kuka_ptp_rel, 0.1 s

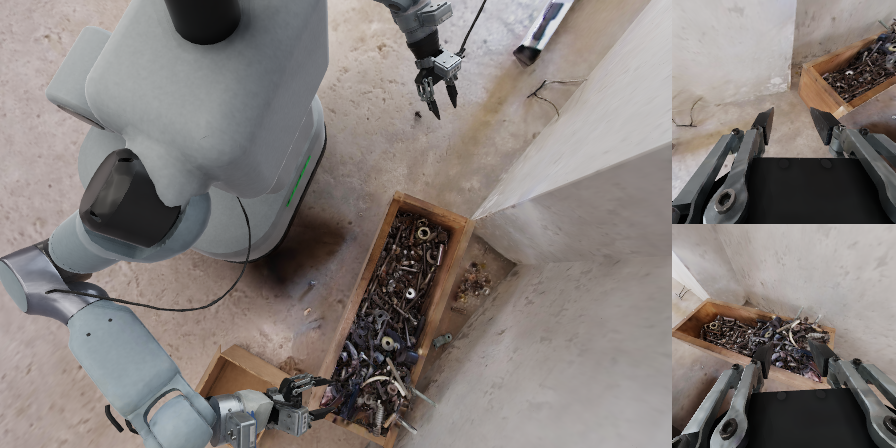R joints -110 61 80 117 23 -29 -52, 324 -431 370, 74 28 -61, 36 -93 2, 52. L joints 109 -60 -61 -131 -17 37 38, 329 280 342, 66 -35 -66, -47 -88 -1, 51. Camera 237 -201 1121, -6 14 -99, 92 39 0

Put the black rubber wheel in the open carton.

R: PTP_REL {A1 1.00, A2 -0.98, A3 -3.09, A4 0.65, A5 -0.17, A6 -1.93, A7 3.72}
R: GRIP(46.5)
L: PTP_REL {A1 -7.22, A2 5.18, A3 7.53, A4 3.13, A5 0.79, A6 1.87, A7 1.15}
L: GRIP(43.4)
